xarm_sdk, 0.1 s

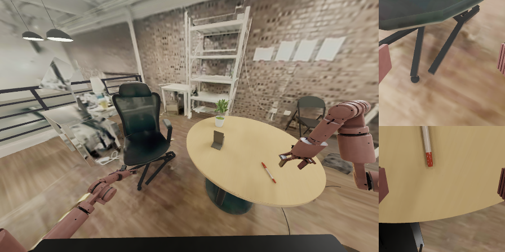R 413 -529 138, 10 -2 -100, -16 -99 0, 81. L 589 444 -106, 76 1 -65, 0 -100 -2, 81. Base. Camera 54 1 611, 86 -1 -52, -1 -100 0
right.set_servo_cartesian([412.6, -529.2, 138.1, 179.8, -5.6, -9.1])
right.set_gripper_position(849)
left.set_servo_cartesian([588.7, 443.7, -106.5, -178.4, -49.5, -1.4])
left.set_gripper_position(845)
base.move(0.0, 0.0, 0.0)

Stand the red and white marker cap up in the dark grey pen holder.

right.set_servo_cartesian([412.6, -529.3, 138.1, 179.7, -5.6, -9.1])
left.set_servo_cartesian([588.8, 443.7, -106.4, -178.5, -49.5, -1.3])
base.move(9.5, -2.8, 0.9)
